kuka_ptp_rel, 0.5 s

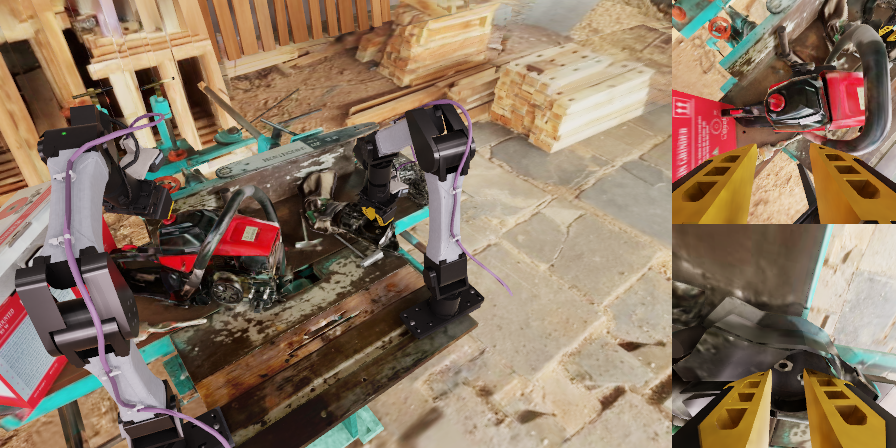R joints -6 105 66 -49 3 68, 319 -350 35, 2 -5 -100, -96 -27 0, 26. L joints -13 86 99 -75 15 25, 319 193 295, 38 -35 -86, -67 -75 1, 47. Camera -432 224 837, 65 -38 -66, -51 -86 0

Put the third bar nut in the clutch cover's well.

R: PTP_REL {A1 -0.96, A2 -3.13, A3 5.68, A4 -8.86, A5 -0.53, A6 -0.32}
R: GRIP(23.5)
L: GRIP(46.5)
